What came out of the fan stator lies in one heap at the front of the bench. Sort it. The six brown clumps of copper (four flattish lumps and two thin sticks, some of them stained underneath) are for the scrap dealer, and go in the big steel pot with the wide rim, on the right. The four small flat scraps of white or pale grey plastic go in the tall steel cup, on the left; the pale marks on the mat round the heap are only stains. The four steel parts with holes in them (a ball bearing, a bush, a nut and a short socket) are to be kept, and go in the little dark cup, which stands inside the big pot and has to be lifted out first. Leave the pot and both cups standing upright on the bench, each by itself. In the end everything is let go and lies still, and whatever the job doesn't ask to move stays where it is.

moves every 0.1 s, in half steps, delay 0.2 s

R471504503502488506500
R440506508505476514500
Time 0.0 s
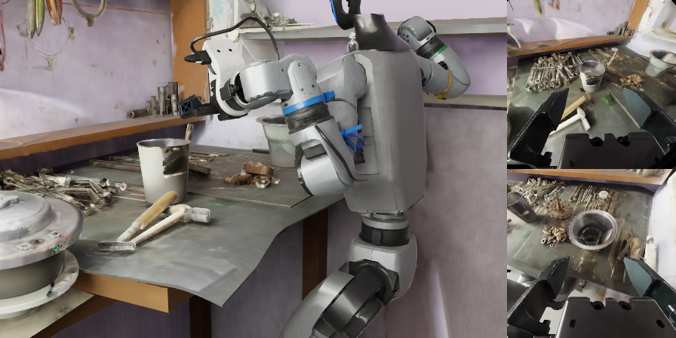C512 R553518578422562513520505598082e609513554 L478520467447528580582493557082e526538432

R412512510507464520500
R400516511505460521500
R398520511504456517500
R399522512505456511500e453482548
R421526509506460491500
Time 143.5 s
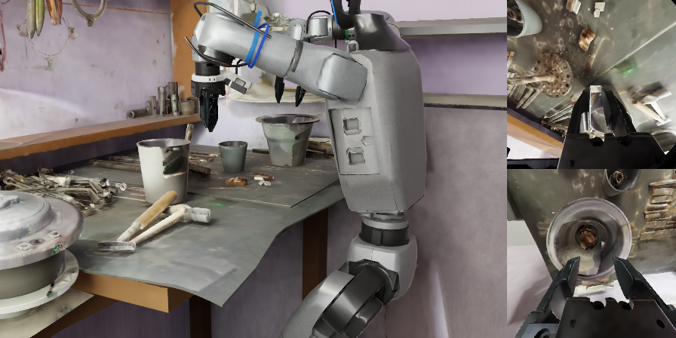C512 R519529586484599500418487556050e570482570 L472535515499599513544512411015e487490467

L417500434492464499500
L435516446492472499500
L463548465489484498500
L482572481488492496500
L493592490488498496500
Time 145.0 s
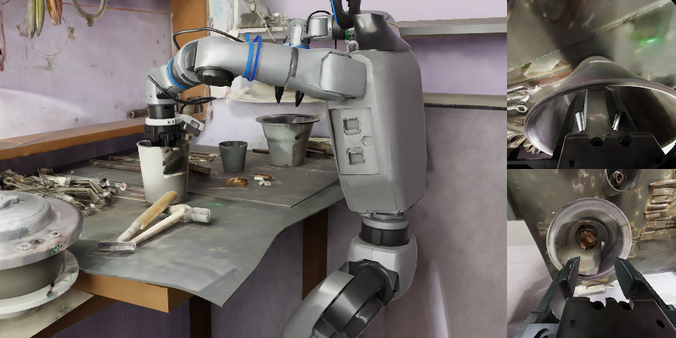C512 R519529586484599500418487556050e570482570 L455556502500600500566500425024e484499468

L500504497
hold
hold
hold
hold
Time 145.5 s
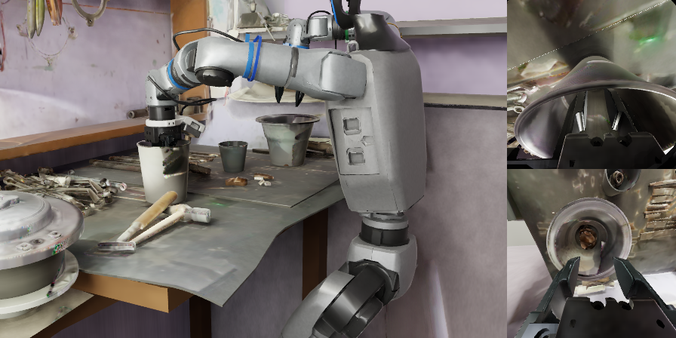C512 R519529586484599500418487556050e570482570 L456557502500600500566499425024e485498467

L500470500504500502500
L500442500508500504500
L502404503515500507500
L505386507517502507500
L516404513515508507500
L529432521510514503500
L562468540504528499500
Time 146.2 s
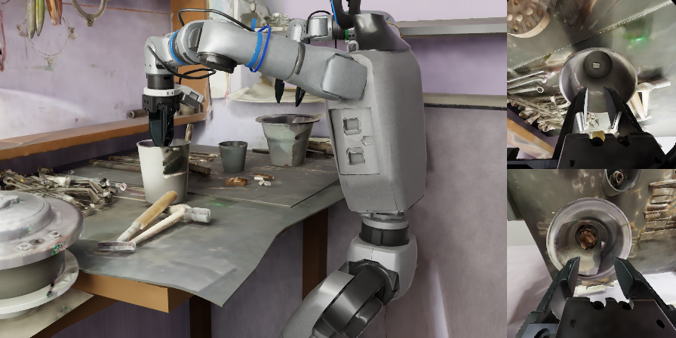C512 R519529586484599500418487556050e570482570 L455537502494599509566511426024e487492462

L588486556502538499500
L609512565497544500500
L611528568496542501500
L610550567492538499500
L602562562492532499500
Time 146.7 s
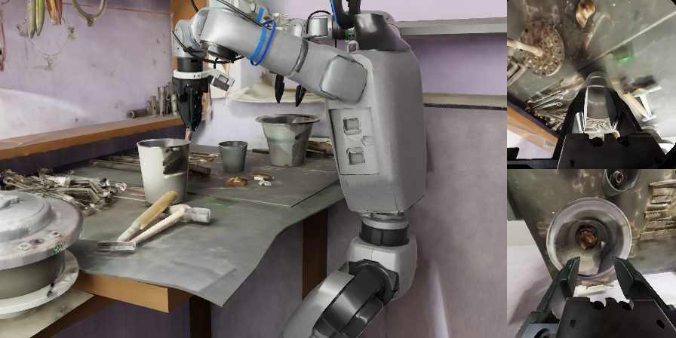C512 R519529586484599500418487556050e570482570 L470535511497599511548511413024e488489464

L596570557490526500500
L595570555490524500500
L586568552490522500500
L575566548491520501500
L546560534497516502500
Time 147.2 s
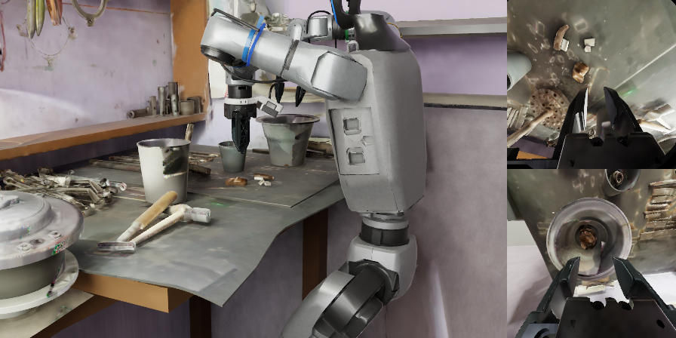C512 R519529586484599500418487556050e570482570 L494550525501600503524502403024e487492480

L519558521500512503500
L500534510502506503500
L497514507
L498500504
hold
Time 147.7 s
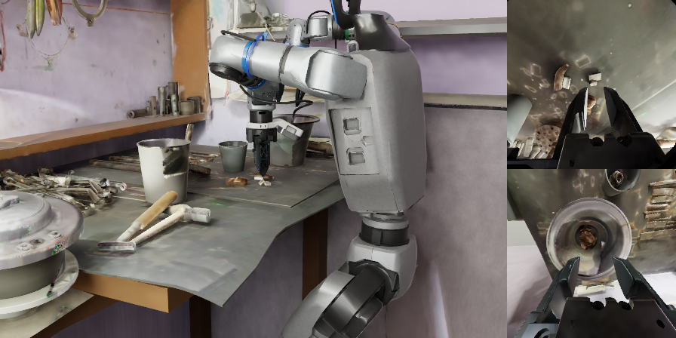C512 R519529586484599500418487556050e570482570 L503562530501600499514499401024e489498492

Le497510500
L500504503
L500504503e502502503
L498506504e503498505
L500510500
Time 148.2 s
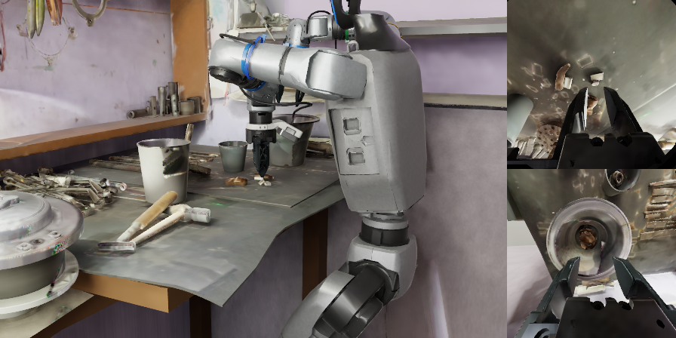C512 R519529586484599500418487556050e570482570 L502562530500600500513500401024e489499492

L501512502
L500508500
L502508499
L502510499
L502512499
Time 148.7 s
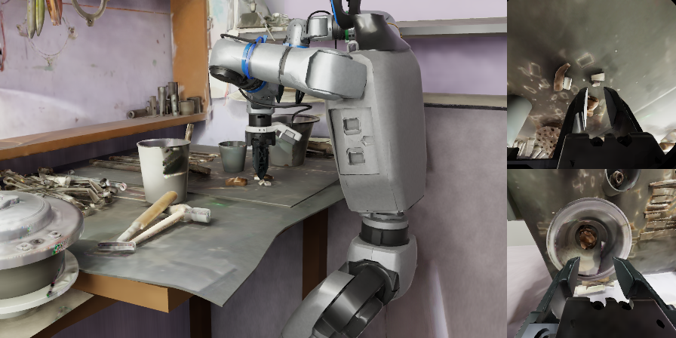C512 R519529586484599500418487556050e570482570 L502564531500600500513500401024e489500492

L501512502
L501510502
L501510502
L500510500
L498512501
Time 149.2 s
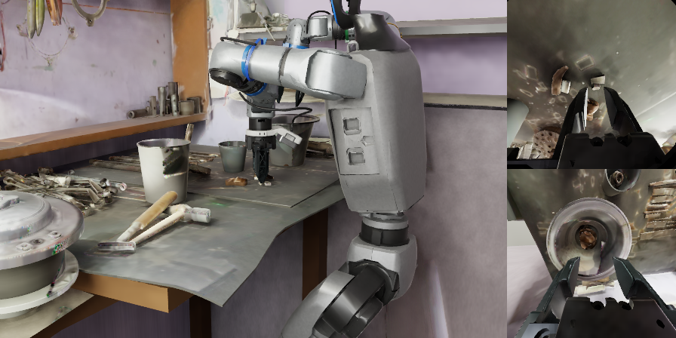C512 R519529586484599500418487556050e570482570 L502566530500600500513500401024e489501493

L498512501
L500510500
L500500500
hold
hold
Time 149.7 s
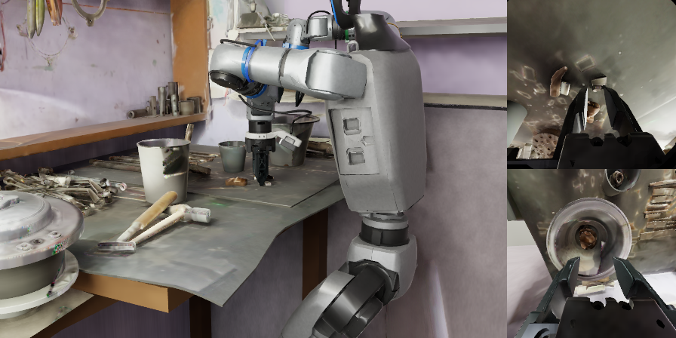C512 R519529586484599500418487556050e570482570 L502567531500600500513500401024e489502493

hold
L500500500500500500494
L500500500500500500494
L500500500500500500488
L500500500500500500489
L500500500500500500491
L500500500500500500493
L500500500500500500495
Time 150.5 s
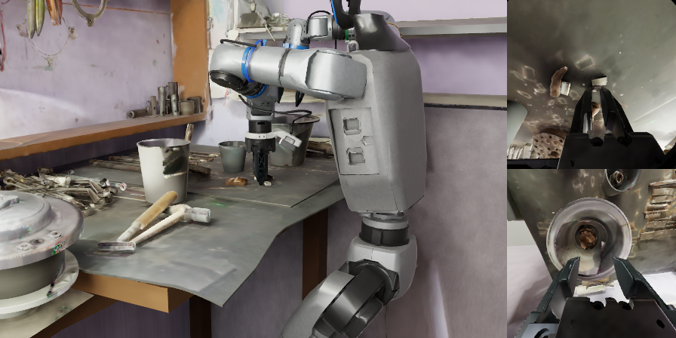C512 R519529586484599500418487556050e570482570 L502567531500600500513500401010e489502493

L500500500500500500495
L500472500500500500504
L497444500
L483414493503498498500
L470404482507496495500
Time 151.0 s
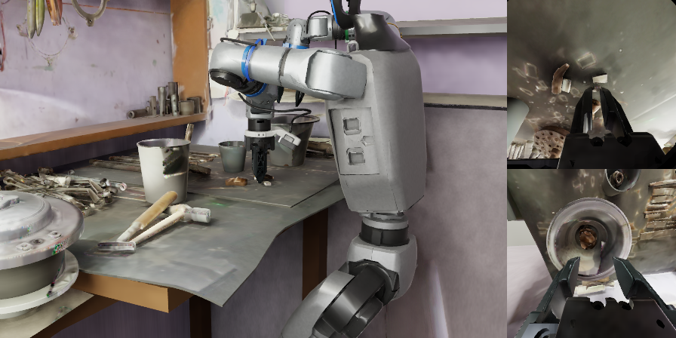C512 R519529586484599500418487556050e570482570 L501565531499600501514501401010e489500491

L456404475511494495500
L452410473511494495500
L458428478509496496500
L465442485508498497500
L481468494
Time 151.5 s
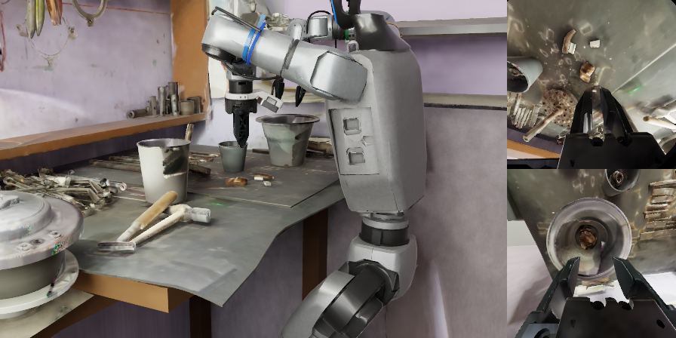C512 R519529586484599500418487556050e570482570 L490543525500600507520507402010e487490479

L493484500
L500494503
L500494503
L500496503
L500496503
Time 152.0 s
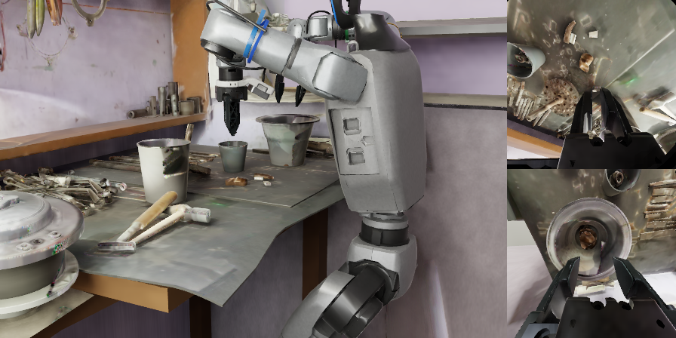C512 R519529586484599500418487556050e570482570 L487539524501600508520508402010e487488475

L500496503
hold
hold
hold
hold
L479494483503490500500
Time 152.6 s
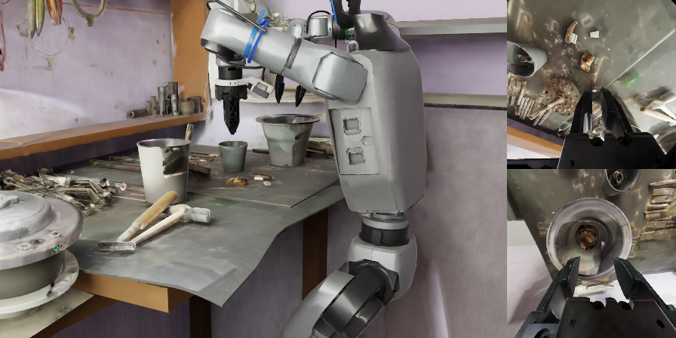C512 R519529586484599500418487556050e570482570 L487539525501600509520509402010e487488474

L454488466503478500500
L425480445503464500500
L408478435503458500500
L394480425498454501500
L392484422496452501500
L405498430492456499500
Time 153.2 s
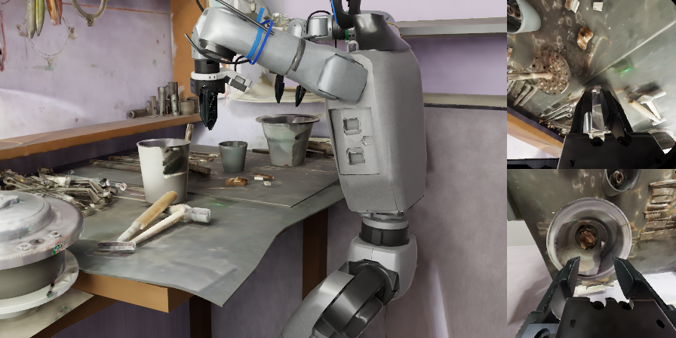C512 R519529586484599500418487556050e570482570 L474534515499599512542512410010e487489466

L418508438492462499500
L448540461489476498500
L472566478489488498500
L490590490488496496500
L497598495488500496500
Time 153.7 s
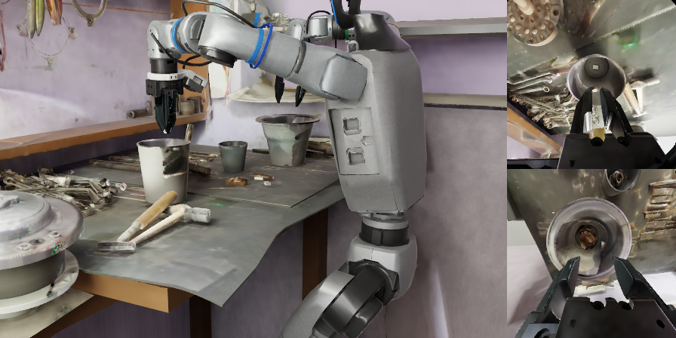C512 R519529586484599500418487556050e570482570 L456539502498600506566506425010e487492464

L498588497490500497500
L496574498492500499500
L495542496
L496518498
L498504497498500501514
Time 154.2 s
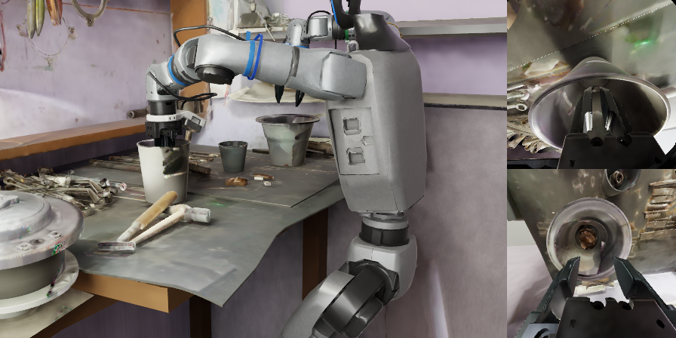C512 R519529586484599500418487556050e570482570 L456556502501600500567499425010e484499467

L499504496498500501509
L499504496
L500504497
L500504497
hold
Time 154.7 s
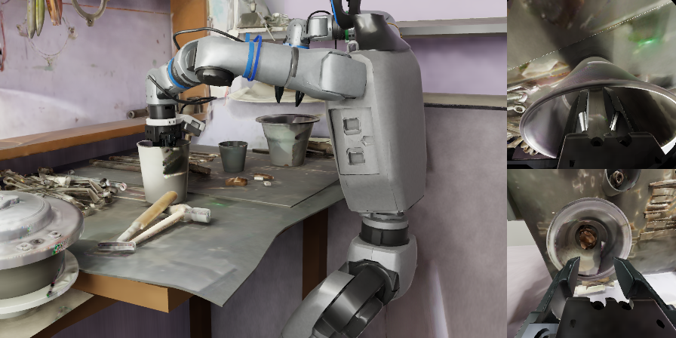C512 R519529586484599500418487556050e570482570 L456556502501600500567499425020e484499467

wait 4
L500470500504500502500
L498440501508500504500
L501402504515500507500
L503384505517500507500
L518404512516506506500
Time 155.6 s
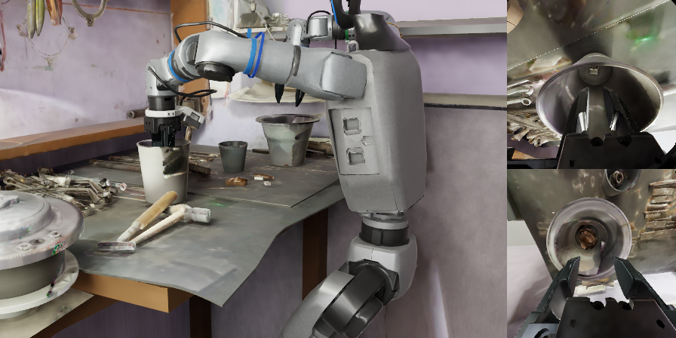C512 R519529586484599500418487556050e570482570 L455548501497600503566505425020e485496465

L534432520511512502500
L569468542506524498500
L595488555503532498500
L614516564499536496500
L618532567498534497500
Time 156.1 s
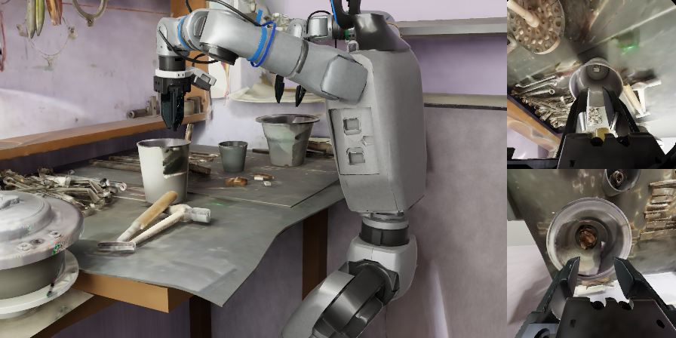C512 R519529586484599500418487556050e570482570 L464534507495599511557512419020e488490463

L614552564493528497505
L606562557490522497505
L602570555489518498506
L597570554489516498500
L589568550490516500505
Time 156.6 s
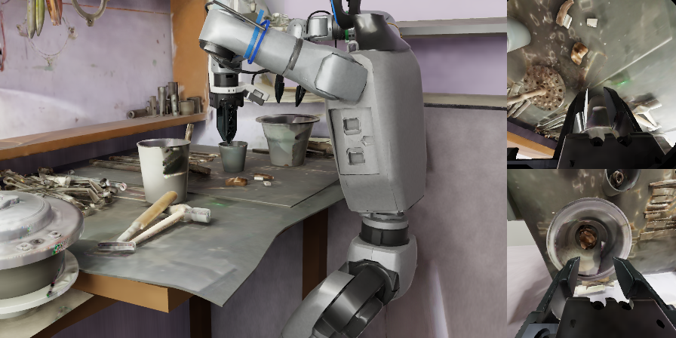C512 R519529586484599500418487556050e570482570 L489545521499600505536505407025e488490476

L579566547493514500500
L547560533497510500500
L522556521500508500500
L501534509
L497514507e498518504
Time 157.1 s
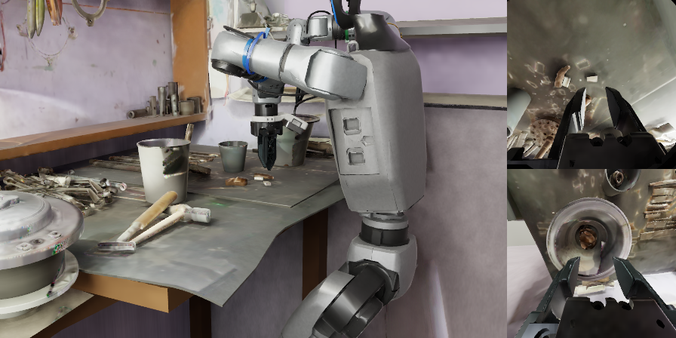C512 R519529586484599500418487556050e570482570 L506561529501600498524498403029e490497493

L495500503
L498498504
L498496504
hold
hold
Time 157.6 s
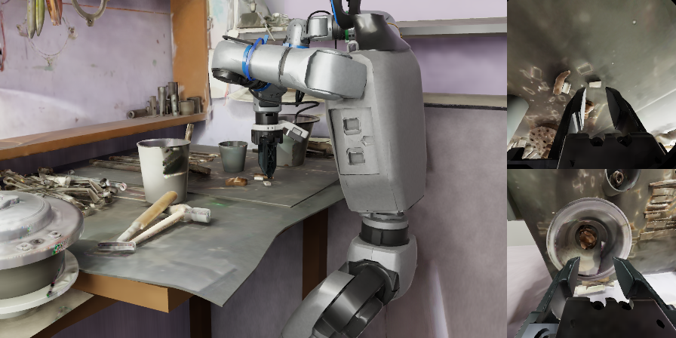C512 R519529586484599500418487556050e570482570 L506563530501600499522499403029e490500494

hold
hold
hold
L499508498
L498516497
L498514497
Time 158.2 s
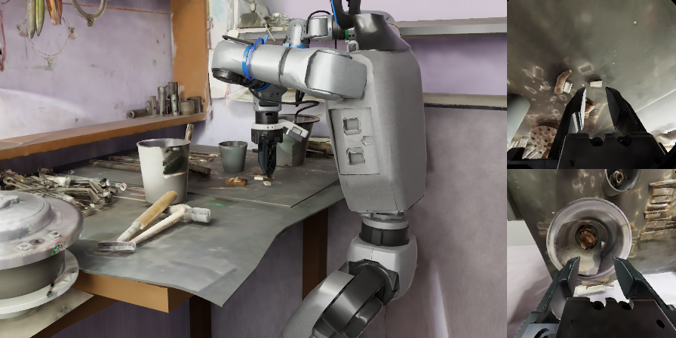C512 R519529586484599500418487556050e570482570 L506563530501600500522499403029e490500494

L499516498
L499518498
L500524500
L498516501
L500508500
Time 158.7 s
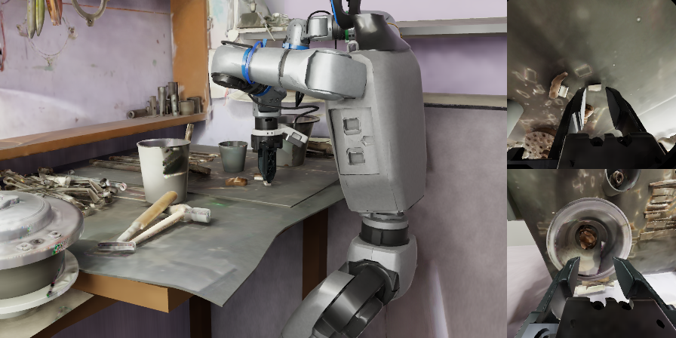C512 R519529586484599500418487556050e570482570 L506566530501600499523499403029e489502494

hold
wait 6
L500504500498500501494
L500504500498500501494
L500502497497500500488
L501504494497500500488
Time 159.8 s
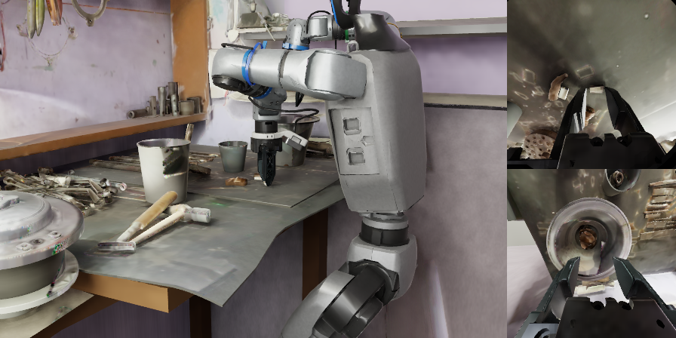C512 R519529586484599500418487556050e570482570 L505567531500600500523500403025e489503494

L502504496499500498488
L502502496499500498490
L502502496497500500494
L501502494497498500494
L499474496499498498494
